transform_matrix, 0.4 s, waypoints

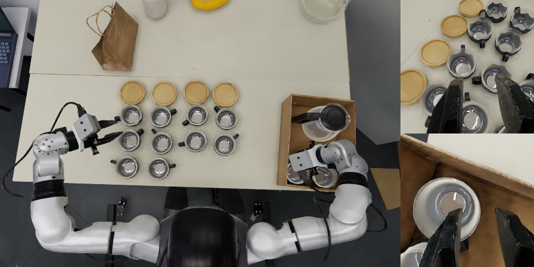R 206 -292 85, -11 32 -94, 95 30 -1, 26. L 274 248 212, 41 -72 -56, -87 -49 1, 26. Camera 142 1 896, 18 2 -98, 3 -100 -1
right matrix: -0.277 0.954 -0.111 0.206 0.900 0.298 0.317 -0.292 0.336 -0.012 -0.942 0.085; gripper: 0.026
left matrix: 0.279 -0.871 0.405 0.274 -0.484 -0.492 -0.724 0.248 0.830 0.006 -0.558 0.212; gripper: 0.026

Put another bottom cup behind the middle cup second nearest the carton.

right matrix: -0.275 0.955 -0.108 0.207 0.900 0.295 0.322 -0.291 0.339 -0.009 -0.941 0.044; gripper: 0.027
left matrix: 0.279 -0.870 0.405 0.274 -0.484 -0.492 -0.724 0.248 0.829 0.006 -0.559 0.212; gripper: 0.027
